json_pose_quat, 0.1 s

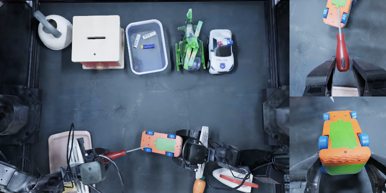R -91 -72 47, 14 82 -56, 99 -17 0, 60. L -122 119 118, 17 -60 -78, -97 -24 -2, 23. Camera -11 -10 749, 11 4 -99, 1 -100 -4
{"right": {"position": [-0.091, -0.072, 0.047], "rotation": [0.301, -0.674, -0.570, -0.360], "gripper": 0.060}, "left": {"position": [-0.122, 0.119, 0.118], "rotation": [0.195, 0.740, -0.585, 0.267], "gripper": 0.023}}

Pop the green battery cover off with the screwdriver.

{"right": {"gripper": 0.019}, "left": {"position": [-0.097, 0.125, 0.129], "rotation": [0.239, 0.661, -0.675, 0.225], "gripper": 0.000}}
